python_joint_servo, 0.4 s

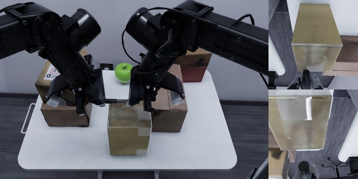R joints 47 94 90 -69 -14 139, 219 -14 260, -2 37 -93, -100 0 2, 8. L joints -41 86 80 -67 15 -132, 219 62 257, 1 -38 -92, 100 0 1, 12. Camera -120 -4 698, 65 -3 -76, -2 -100 2
right.servo_j([0.827, 1.643, 1.565, -1.201, -0.243, 2.422])
right.gripper.move(0.008)
left.servo_j([-0.710, 1.507, 1.394, -1.174, 0.256, -2.304])
left.gripper.move(0.012)

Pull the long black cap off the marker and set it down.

right.servo_j([0.816, 1.640, 1.561, -1.267, -0.115, 2.426])
right.gripper.move(0.000)
left.servo_j([-0.699, 1.507, 1.391, -1.236, 0.118, -2.310])
left.gripper.move(0.000)
